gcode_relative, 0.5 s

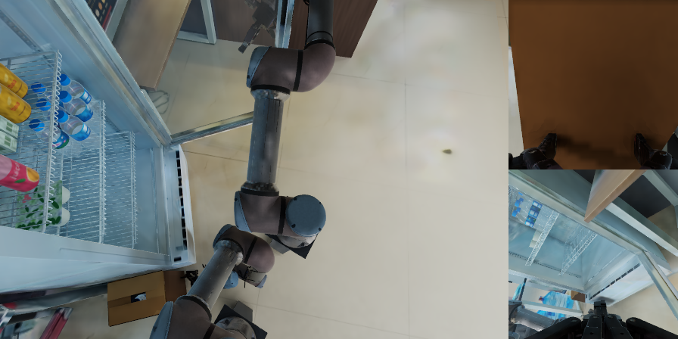R 508 -681 795, 15 88 -45, 32 -48 -82, 0. L 331 252 76, 68 56 -46, 68 -72 14, 88. Camera 50 -8 1630, 18 -30 -94, -86 -51 0

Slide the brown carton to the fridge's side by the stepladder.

T1 G91 G1 X0.0 Y0.0 Z0.0 A0.0 B0.0 C0.0 S0.4
T2 G91 G1 X2.4 Y3.4 Z0.9 A0.3 B0.1 C0.1 S87.6
